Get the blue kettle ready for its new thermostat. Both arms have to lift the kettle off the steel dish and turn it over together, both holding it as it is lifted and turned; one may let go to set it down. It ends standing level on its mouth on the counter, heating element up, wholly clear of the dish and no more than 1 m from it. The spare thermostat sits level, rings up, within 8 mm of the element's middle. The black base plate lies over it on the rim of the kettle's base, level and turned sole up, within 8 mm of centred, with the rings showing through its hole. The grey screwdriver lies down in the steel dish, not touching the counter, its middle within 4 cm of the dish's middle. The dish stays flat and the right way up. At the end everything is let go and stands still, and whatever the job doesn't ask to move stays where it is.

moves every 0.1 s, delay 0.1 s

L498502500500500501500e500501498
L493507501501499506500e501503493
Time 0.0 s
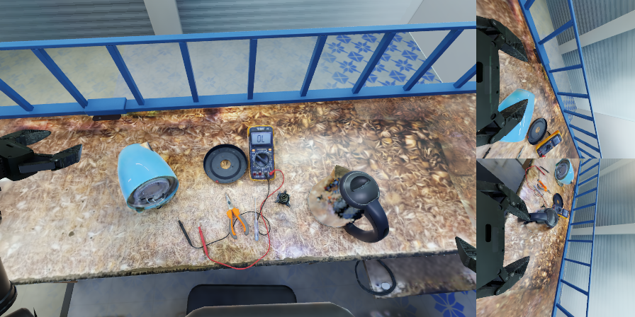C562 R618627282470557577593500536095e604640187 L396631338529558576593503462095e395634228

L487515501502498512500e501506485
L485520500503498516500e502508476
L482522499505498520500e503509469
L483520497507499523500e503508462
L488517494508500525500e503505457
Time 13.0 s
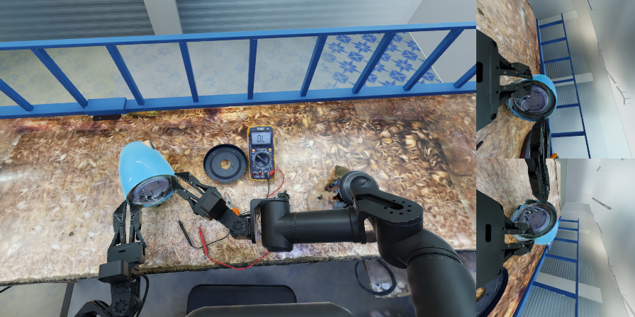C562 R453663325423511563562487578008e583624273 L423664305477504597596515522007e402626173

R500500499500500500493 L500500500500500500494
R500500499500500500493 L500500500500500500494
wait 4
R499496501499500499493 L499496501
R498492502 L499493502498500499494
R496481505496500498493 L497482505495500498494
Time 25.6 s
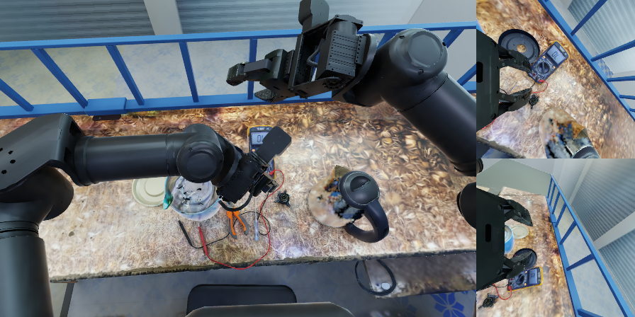C562 R503609356445573542581558505072e601584278 L528668320533585540570506429045e426588285

L538530468497501494500e518538499
L523518479498501496500e511523498
L510507491e504510499
L503502497
L501500499
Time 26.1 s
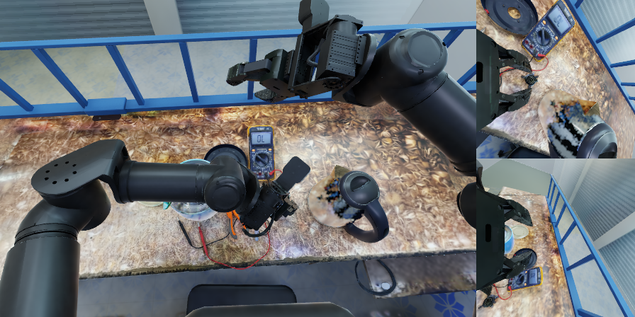C562 R503609356445573542581558505072e601584278 L538676312538584538569501428045e433601285

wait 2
L501501500
L501503501
L501508502
L501512503
L501515502
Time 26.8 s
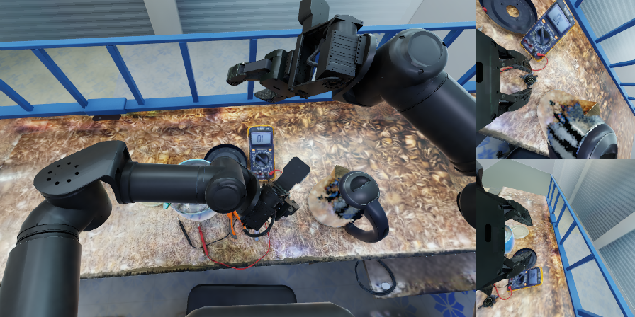C562 R503609356445573542581558505072e601584278 L539677313539584538570501428045e433602285

L501515502
L501515502
L501515502
L501512501
L500508500
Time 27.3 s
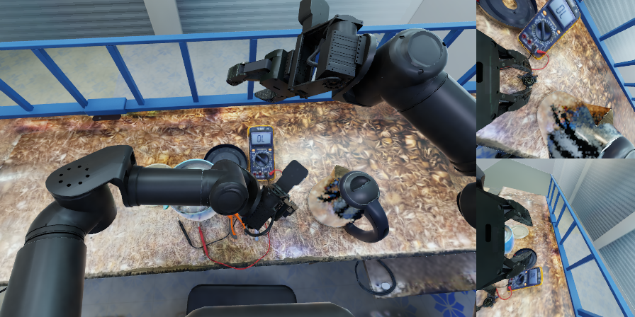C562 R503609356445573542581558505072e601584278 L540684314539584538570501428045e435605285

L500504500500499500495
L500502500500499500495
L500502500500500500490
L500502500500500500490
L500502499499500500490
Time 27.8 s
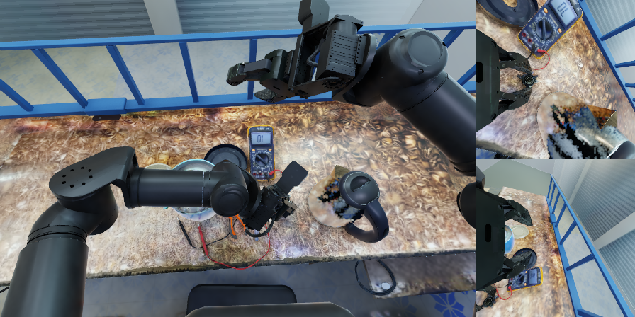C562 R503609356445573542581558505072e601584278 L540685314539584538570500429038e435605285

L500501500499500500490
L500501500500500500490
L499500500500500500490
L499500500500500500495
L500500500500500500495
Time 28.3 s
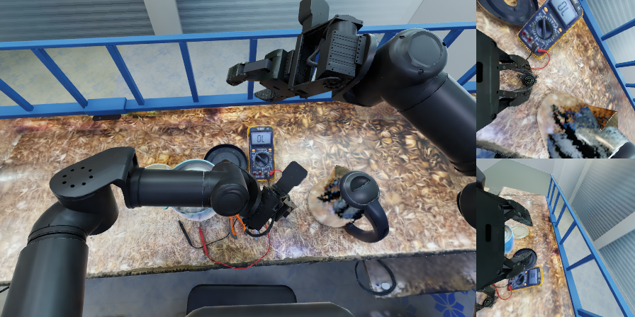C562 R503609356445573542581558505072e601584278 L540685314539584538570500429032e435605285

L500494500500500500495
L500487500500500500505
L495471501
L489459502
L482455503
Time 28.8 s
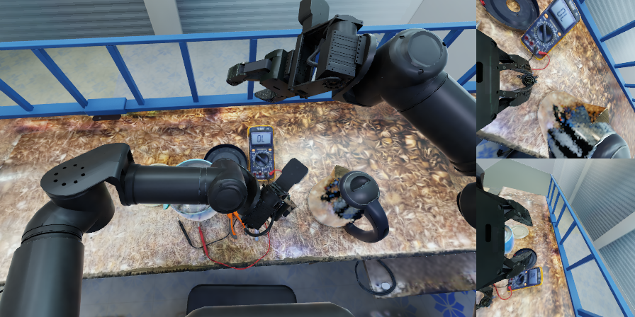C562 R503609356445573542581558505072e601584278 L538679313538585537570499429032e433602285

L476456502
L473456502
L474456502
L474456502
L473456502
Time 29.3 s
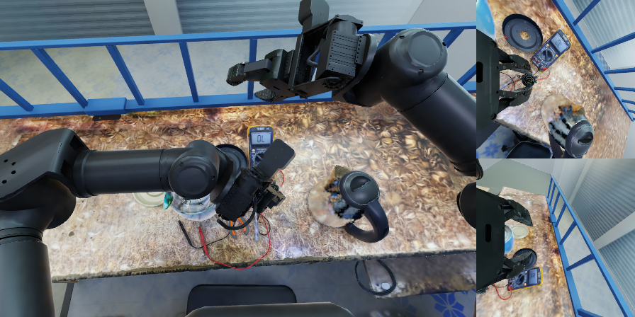C562 R503609356445573542581558505072e601584278 L526658312538585537570499429032e420591283

L473456503
L473456503
L472456502
L472455502
L474457502
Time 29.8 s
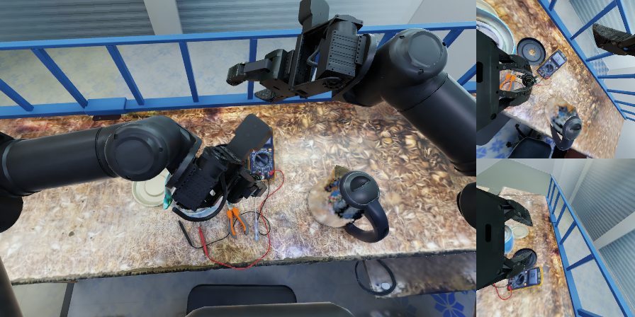C562 R503609356445573542581558505072e601584278 L511638312538585537570499429032e408579276

L475459502
L482469502
L488478504
L494489501
L498495501
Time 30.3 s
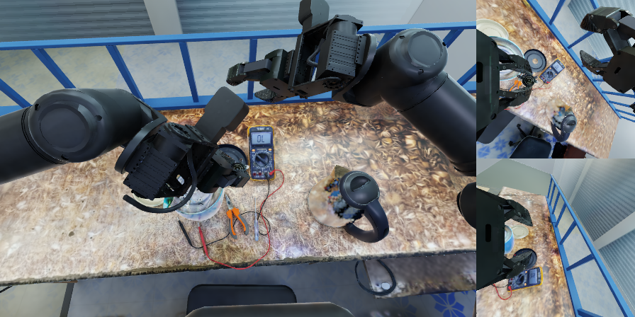C562 R503609356445573542581558505072e601584278 L502624312539584538570500429032e402572270

L500498500
hold
hold
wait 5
L492503501500498500500e494505496
L472512503500493499500e478517483
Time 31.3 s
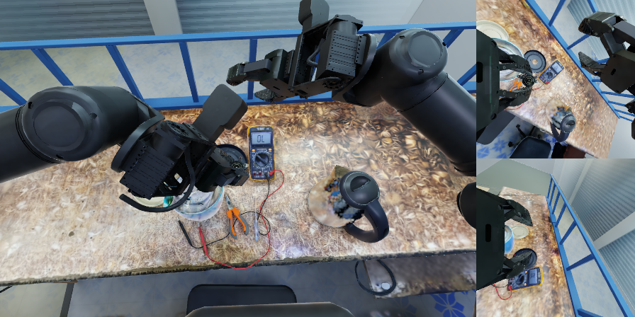C562 R503609356445573542581558505072e601584278 L501623312538584538571500429032e400573268

L449525502499487498500e462528466
L437532498499483499500e457531454
L440531492499483501500e464525453
L459522491499489501500e477515466
L483510495499496500500e491506485
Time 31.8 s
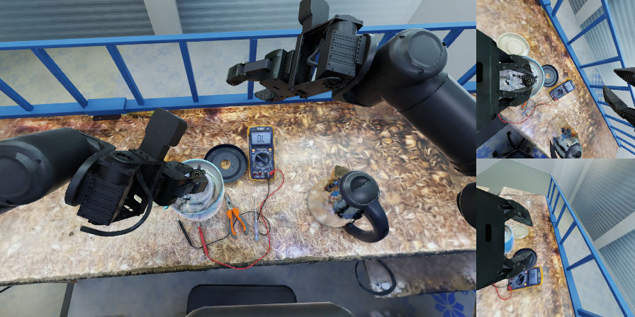C562 R503609356445573542581558505072e601584278 L476634311529584547585500447032e385583253

L497503498
hold
hold
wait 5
L501501501
L501503501
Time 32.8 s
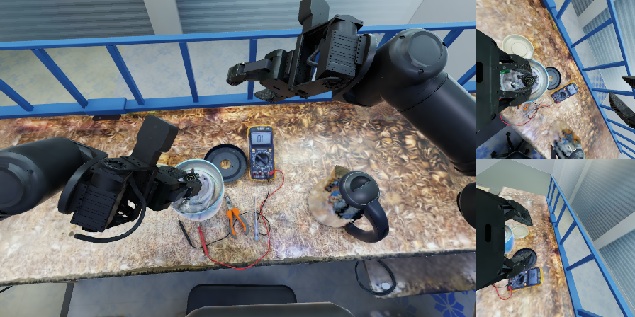C562 R503609356445573542581558505072e601584278 L473636310528584547586500449032e383584249

L500507500
L501510500
L500514499
L500515499
L500515498
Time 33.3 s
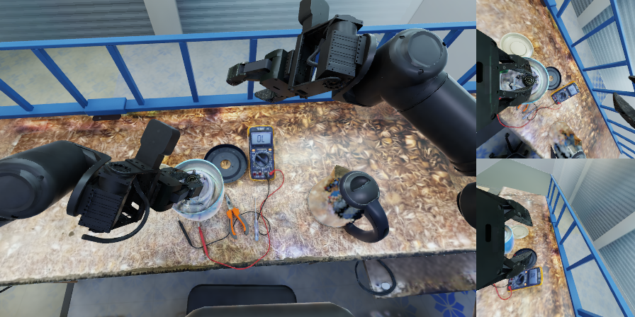C562 R503609356445573542581558505072e601584278 L474640311528584547586500449032e383585249

L500513499
L500510499
L500506499
L500503499500500500514
L500502499500500500513
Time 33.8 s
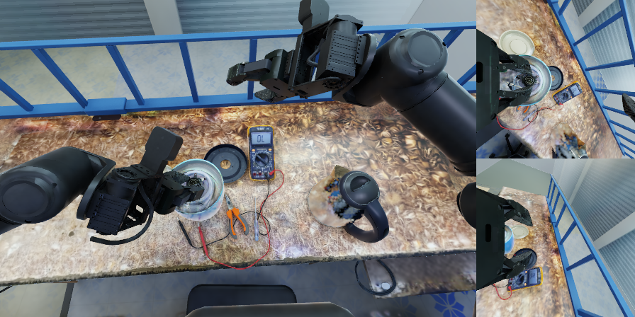C562 R503609356445573542581558505072e601584278 L474644311528584547586500449033e383587248

L500501499499500500510
hold
hold
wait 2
L499494500
L499488500
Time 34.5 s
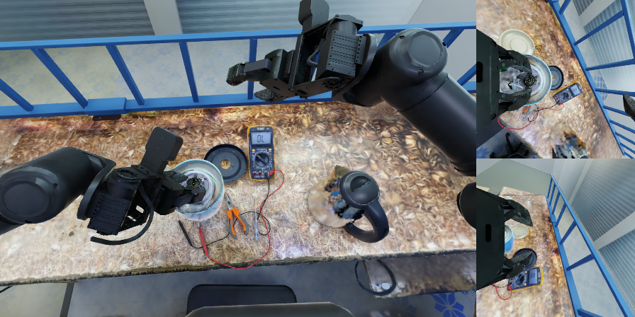C562 R503609356445573542581558505072e601584278 L474644310528584546586499449044e383587249

L505476501500498501495
L511467501499496501495
L524466502498494501490
L532469502497491501490
L537473499496491501490
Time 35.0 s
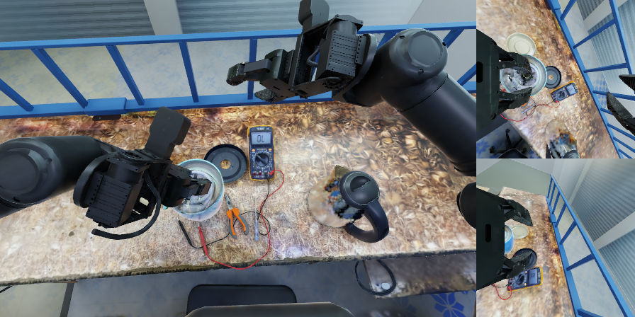C562 R503609356445573542581558505072e601584278 L480632310523587544590499456037e389582257

L536474499496491501490
L534474498496491501490e533465526
L533475498495492501490e533458520
L522479502498494502490
L514486502499495502493
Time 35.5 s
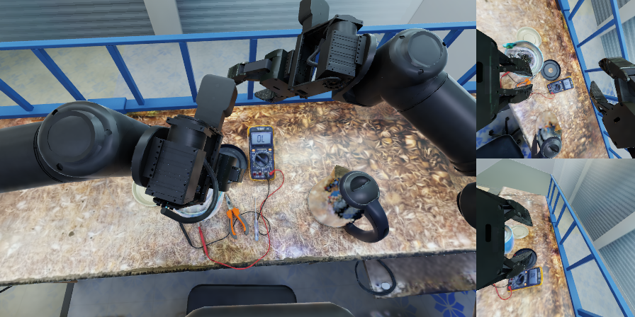C562 R503609356445573542581558505072e601584278 L497620308515591539596497470022e404570272

L506494500
L502498501e501489497
Le498491496
L498498502
hold
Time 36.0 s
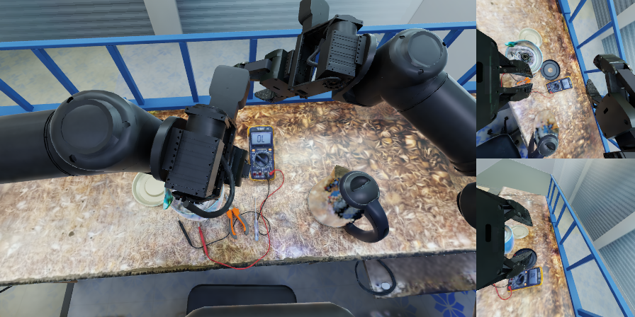C562 R503609356445573542581558505072e601584278 L499617308512592538596499473017e409565274

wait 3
L504508501499499499500e502503502
L512530504496495500500e512509510
L521560505491491501500e525519520
L526585502489489502500e535529525
L526599497490489503500e540537525
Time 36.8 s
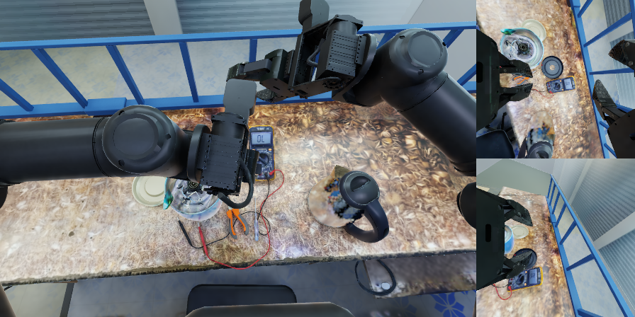C562 R503609356445573542581558505072e601584278 L506632312509594534599496484017e415570279

L524602489492490504500e542541521
L519593484494491504500e540540515
L514574483496494503500e532533509
L508546487498498502500e520521504
L503519493e509509501
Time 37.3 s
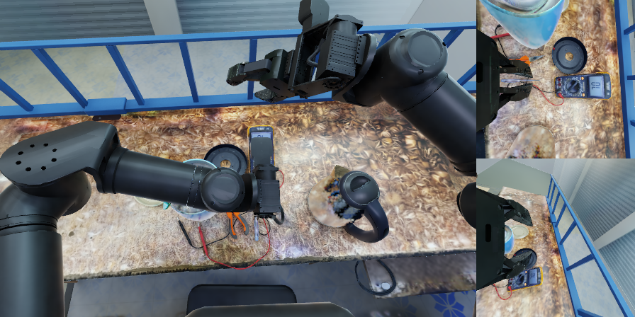C562 R503609356445573542581558505072e601584278 L516674308500597526600499500017e432586287

L501505498
hold
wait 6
L500502501
L499503501
L499507502500499500500
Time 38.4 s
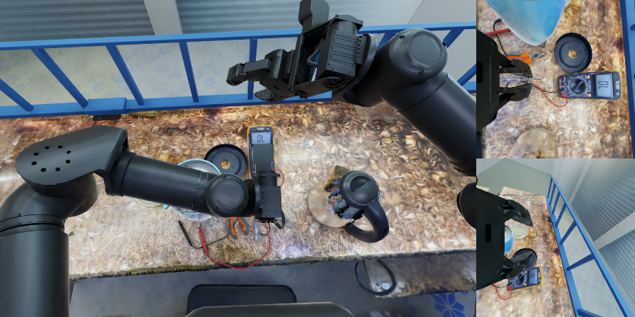C562 R503609356445573542581558505072e601584278 L517678308500597525600500500017e434588288

L499510502e505498501
L499512502e506498501
L499511503
L499512503
L499513501
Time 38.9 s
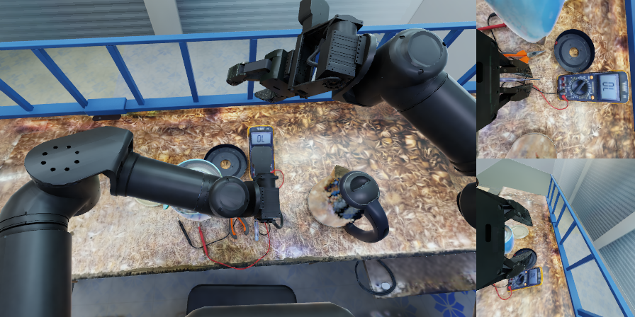C562 R503609356445573542581558505072e601584278 L516683309500597526600499501017e436589288

L499513501
L500512501
L500509500
L499506500
L500503500500499501495
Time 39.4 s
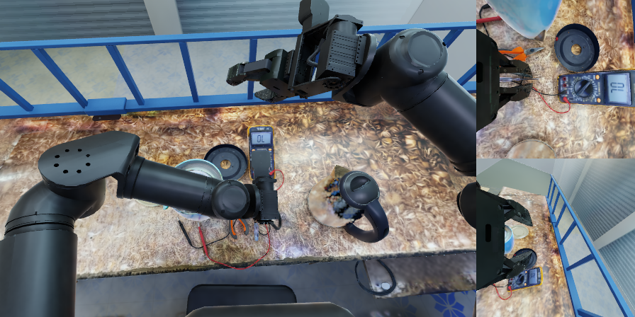C562 R503609356445573542581558505072e601584278 L516688309500597526600500501017e437592288

L499502499500499501495
L499502499500500500493
L498502499500500500494
L497502499499500501495
L496502499499500501495
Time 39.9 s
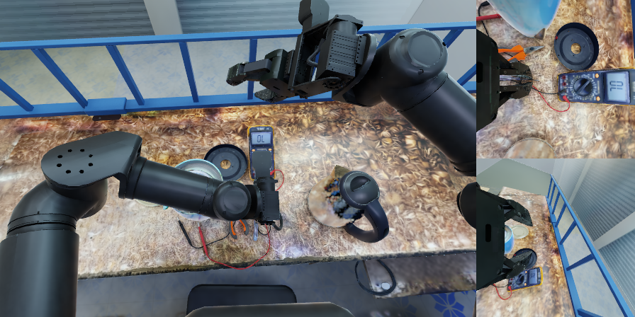C562 R503609356445573542581558505072e601584278 L517688310500596526600499502008e437592288

L497502499499500501495
L499501498
L499501498
L499501498
L499501498
L499495498500500500505
L499489499
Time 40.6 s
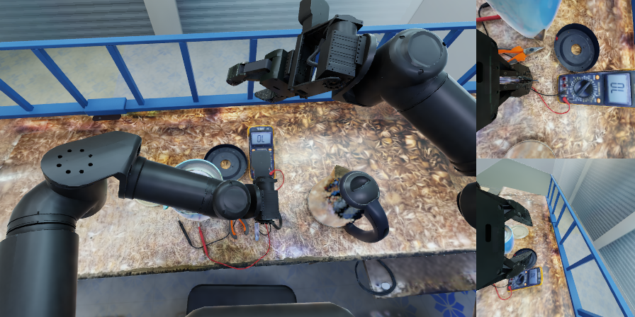C562 R503609356445573542581558505072e601584278 L516689309499597526600500502003e437591288

L501477500
L502466503
L503470503
L502478503
L501489501
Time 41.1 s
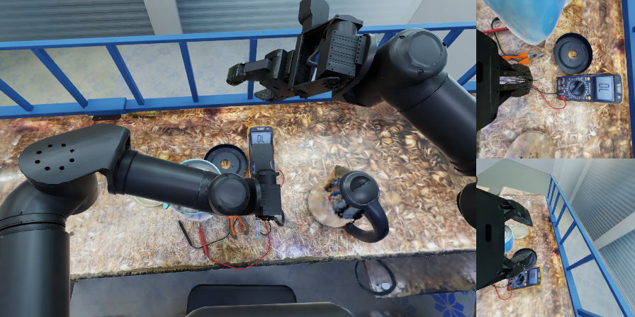C562 R503609356445573542581558505072e601584278 L516679309499597525600500503003e435587288

L501494502
L501497501
L501497501
L501497501
L501497501
L500498501
hold
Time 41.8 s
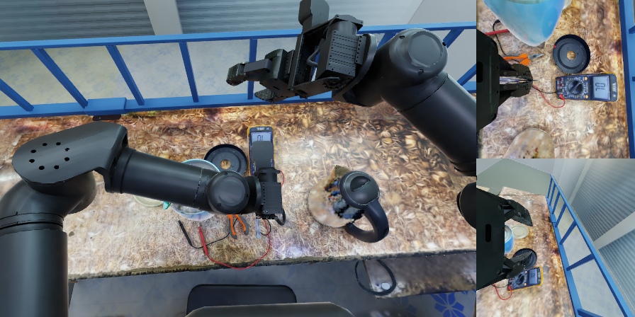C562 R503609356445573542581558505072e601584278 L516677309499597526600500502003e434586287

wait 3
L501494518502496496500e492503498
L494478566508486487500e473512493
L467462620516474479500e452522485
L422456644520466479500e442525476
L439477584511478489500e465515484
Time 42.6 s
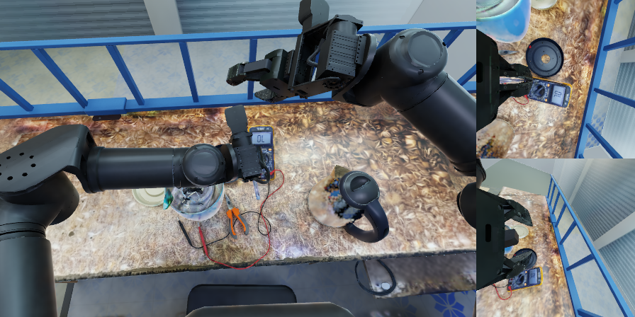C562 R503609356445573542581558505072e601584278 L507664343510589544595477523003e423590284

L429483563509481494500e472512484
L436484553509484495500e476510485
L450492534505488497500e484505490
L492501505
L502502499
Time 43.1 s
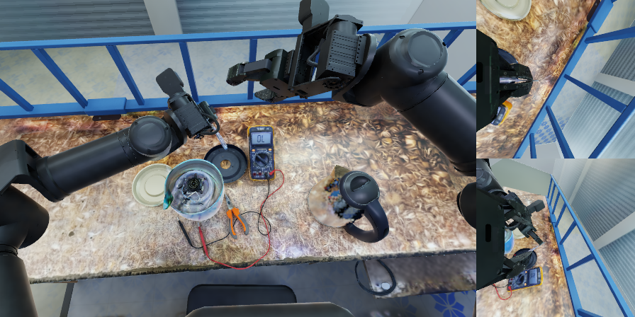C562 R503609356445573542581558505072e601584278 L478656370505581559583464543003e409595276

hold
hold
L487507496498500502500e495498497
L454521482492500508500e480492488
L415536462484500513500e463486474
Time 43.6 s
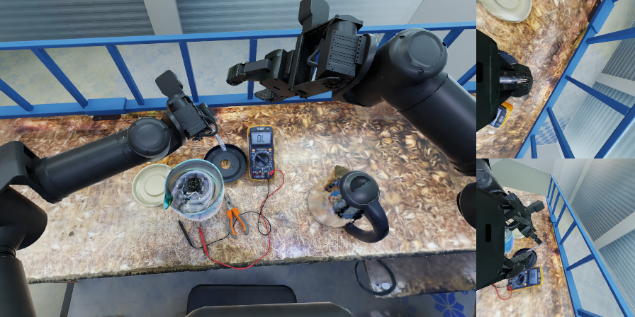C562 R503609356445573542581558505072e601584278 L474658368503583556584467544003e407595274

L393540444479500514500e454484463
L394536432478500512500e455485457
L416527433481499507500e464488459
L449516452488499503500e478493471
L480505480495500501500e491497488
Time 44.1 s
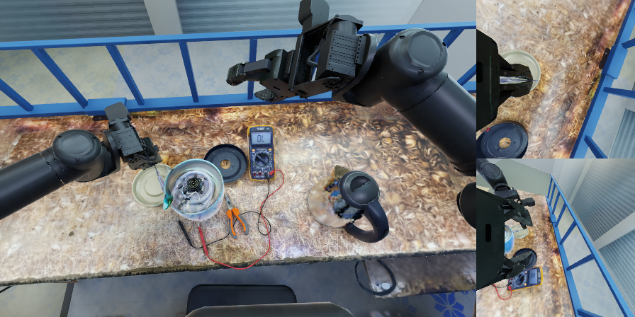C562 R503609356445573542581558505072e601584278 L430676338488596525587498549003e389589257

L497500496
hold
hold
hold
L499500501
L499502501
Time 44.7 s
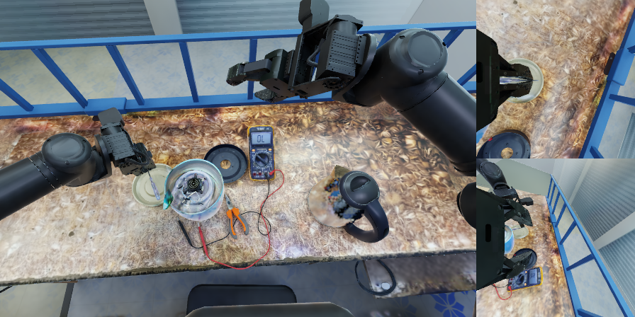C562 R503609356445573542581558505072e601584278 L427677334488597522587500549003e387588255

L499506502
L500510502
L500514500
L499516499
L499516499
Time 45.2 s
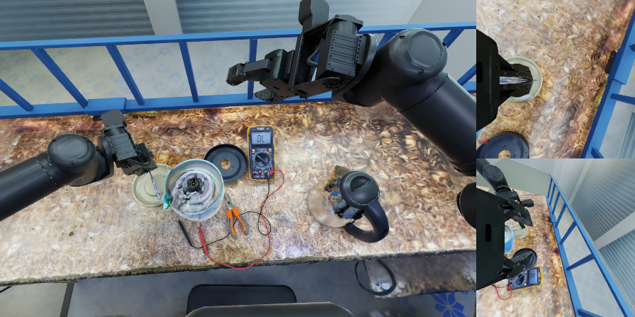C562 R503609356445573542581558505072e601584278 L427680336488597522587500549003e388589256

L499514499
L499510500
L498507500
L499504500500499500516
L499503500500499500516
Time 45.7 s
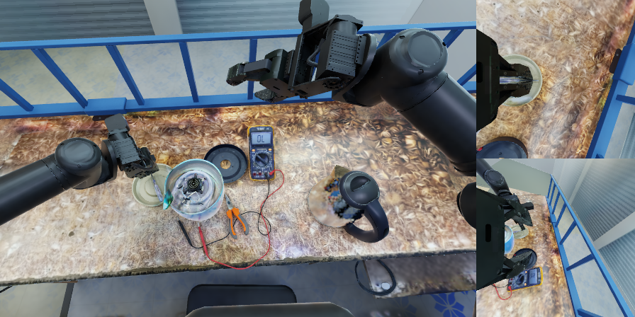C562 R503609356445573542581558505072e601584278 L427684335488597522587500549005e388590257

L499502500500500500512
L499502500500500500505
L500502499
L500502499
L500502499
